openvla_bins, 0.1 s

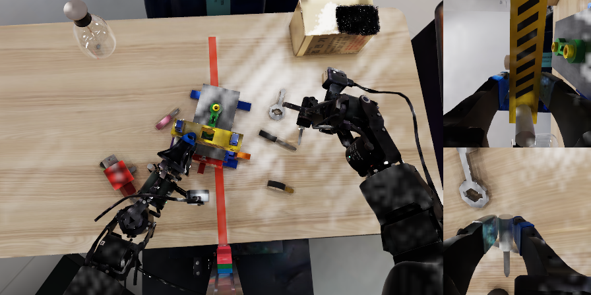R 195 -72 728, -15 -6 99, 95 26 16, 13. L -58 -20 638, 54 -82 19, -1 22 98, 28. Camera 750, 1 -22 -98

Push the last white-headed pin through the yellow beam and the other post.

121 125 124 130 121 130 0 128 128 128 128 128 128 0
